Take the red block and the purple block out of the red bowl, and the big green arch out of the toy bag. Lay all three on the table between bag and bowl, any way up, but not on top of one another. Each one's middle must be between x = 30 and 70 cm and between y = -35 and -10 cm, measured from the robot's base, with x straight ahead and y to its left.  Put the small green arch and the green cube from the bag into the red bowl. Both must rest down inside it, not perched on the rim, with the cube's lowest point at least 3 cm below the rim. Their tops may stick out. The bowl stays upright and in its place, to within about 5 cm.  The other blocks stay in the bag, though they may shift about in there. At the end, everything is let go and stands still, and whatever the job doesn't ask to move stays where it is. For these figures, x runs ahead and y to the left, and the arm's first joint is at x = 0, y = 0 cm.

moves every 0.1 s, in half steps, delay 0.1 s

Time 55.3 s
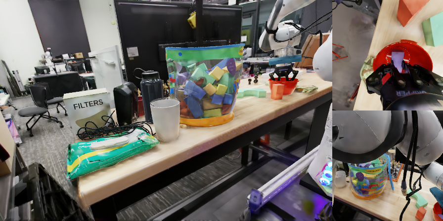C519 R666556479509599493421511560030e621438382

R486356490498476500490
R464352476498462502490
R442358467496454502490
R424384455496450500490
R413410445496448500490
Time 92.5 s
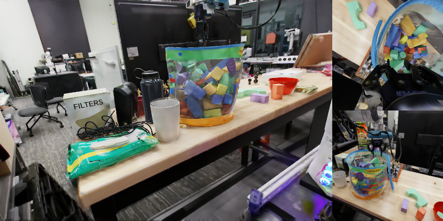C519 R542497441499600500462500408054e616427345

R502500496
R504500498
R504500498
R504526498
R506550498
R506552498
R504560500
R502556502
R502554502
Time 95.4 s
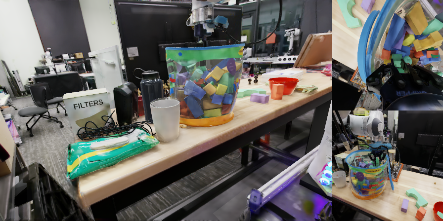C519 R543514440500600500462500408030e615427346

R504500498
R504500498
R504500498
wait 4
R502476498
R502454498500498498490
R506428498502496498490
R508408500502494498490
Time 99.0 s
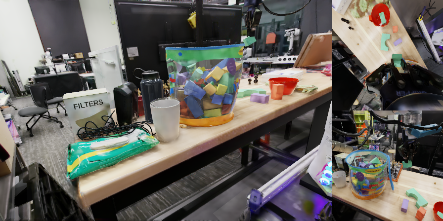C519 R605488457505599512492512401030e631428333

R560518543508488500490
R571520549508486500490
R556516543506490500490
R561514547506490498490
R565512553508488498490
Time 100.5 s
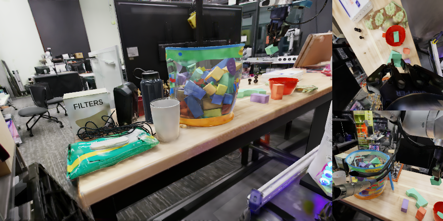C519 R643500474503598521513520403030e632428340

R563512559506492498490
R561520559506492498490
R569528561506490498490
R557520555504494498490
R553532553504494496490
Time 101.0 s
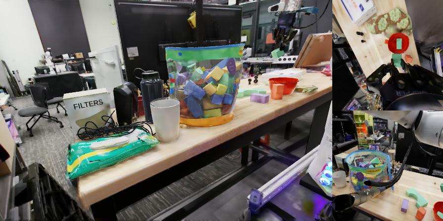C519 R654506478502597523517522404030e631428346

R547542553506494496490
R549556553506492496490
R537542546506494496490
R530550540506494496490
R520548536506494496490
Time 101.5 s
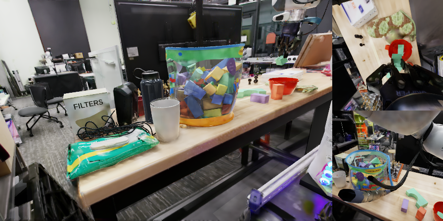C519 R661516482502597524521523405030e628428354

R516550534506494496490
R514538530506496496490
R512532528506496498490
R508524526506496498490
R508518526506498498490
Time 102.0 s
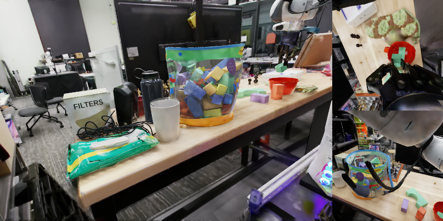C519 R663527483502597525525524406030e625429359

R508514526506498498490
R506510526506498498490
R506504524
R506504524
R506504524
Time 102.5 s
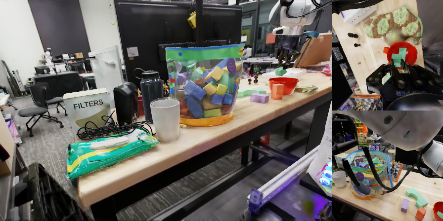C519 R663530484502597525525524406030e624430361

R506506524
R506502524
R506496524
R506492524
R506488524
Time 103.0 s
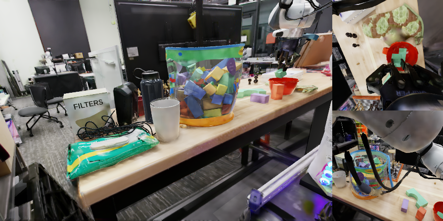C519 R663532483502597525525524406030e623430362

R506488524
R504488524
R504488522
R504490518
R504492514
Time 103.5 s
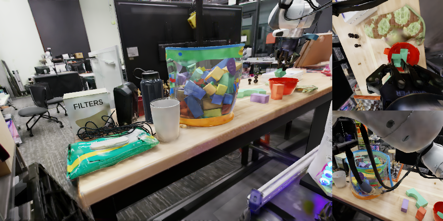C519 R664531486502596528526526407030e623430363

R502496508
hold
hold
R496500498
R496500498
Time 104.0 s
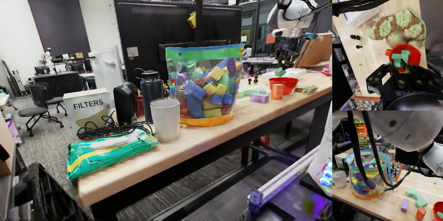C519 R664531487503596528526526407030e622430364

R496500498
R496500496
R498500496
R498500496
R498500496
R498500496
R498520498500500504490
R498542498502500508490
R500564498502500506490
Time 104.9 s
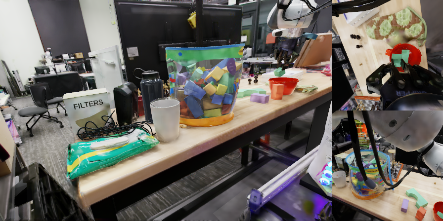C519 R663533487499596528525528407030e621431366

R506578498
R512570500
R514564502
R512554502
R510546502
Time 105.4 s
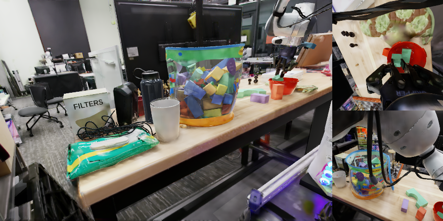C519 R663544486498596527525527407030e618433371

R510540502
R510534502
R510530502
R510526500
R510526500
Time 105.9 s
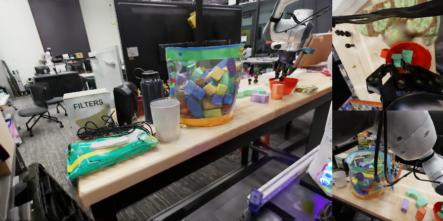C519 R663548487498596527525527407030e617434375

R510528500
R508524500
R510520498
R508514498
R508510498504502498522
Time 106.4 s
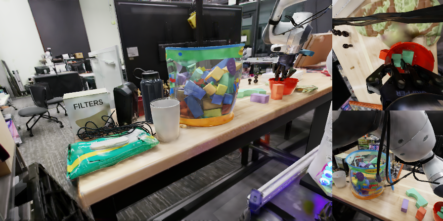C519 R663550487499596527525527407030e616435376

R508508498504502498522
R508508498504500498522
R506508498502500498515
R504504498502500500507
hold
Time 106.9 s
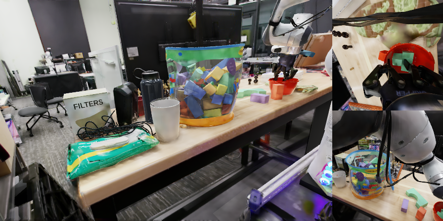C519 R664552487500596529525528407052e616435377

hold
hold
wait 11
R498474494
R498450490
R500420484
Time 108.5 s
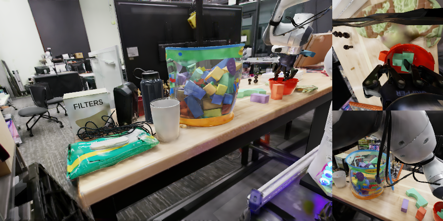C519 R665548487500595530526529408052e618433373

R498400478
R494402474
R494410474496504504500
R494434478496504502500
R496456482494504502500
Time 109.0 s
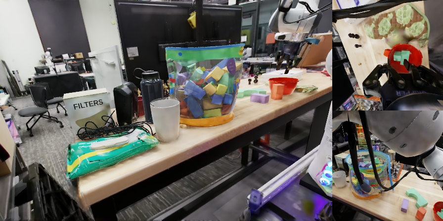C519 R665533485499595532526531409052e623430364

R496478488494504500500
R498494490494504500500
R500502494492504498500
R502506494492504498500
R502506494492506498500
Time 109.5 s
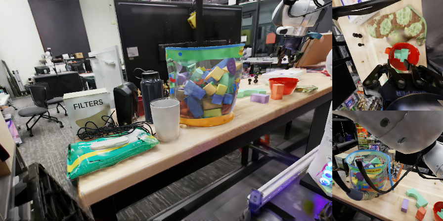C519 R664530484498595532526531409052e625429359

R504506494494506498500
R504504496494504498500
hold
R504500502
R504498504
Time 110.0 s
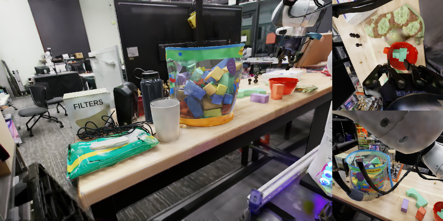C519 R664530483499596529525529407052e625429360

R504500504
R504502504
R502502504
R502502502
hold
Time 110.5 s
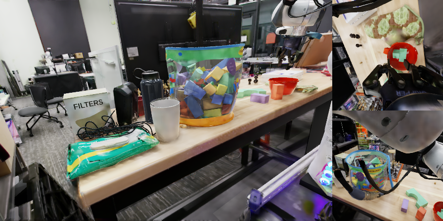C519 R664530483499596529525528407052e625429360

hold
hold
hold
hold
hold
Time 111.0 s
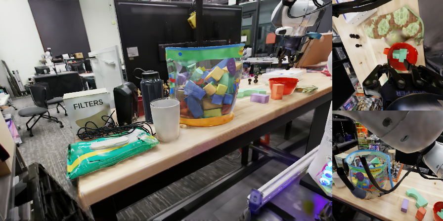C519 R664530483499596529525528407052e624429360

hold
hold
hold
hold
hold
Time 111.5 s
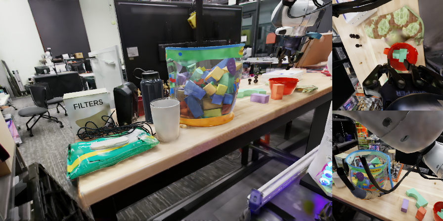C519 R664530483499596529525528407052e624429360

hold
hold
hold
hold
hold
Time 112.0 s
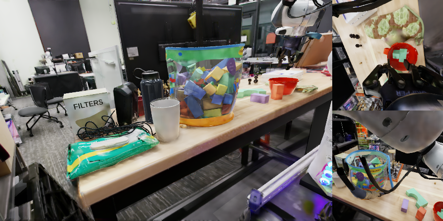C519 R664530483499596529525528407052e624429360

done
